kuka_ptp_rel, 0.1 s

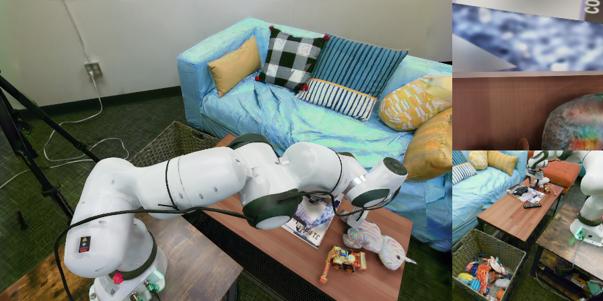R joints -43 69 11 -61 -10 131 -77, 618 -448 506, -1 1 -100, 100 0 -1, 77. Camera -38 -350 1382, 53 43 -73, 63 -78 0

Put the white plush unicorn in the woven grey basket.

PTP_REL {A1 -0.04, A2 0.05, A3 0.08, A4 0.06, A5 -0.12, A6 -0.07, A7 0.03}
GRIP(36.1)
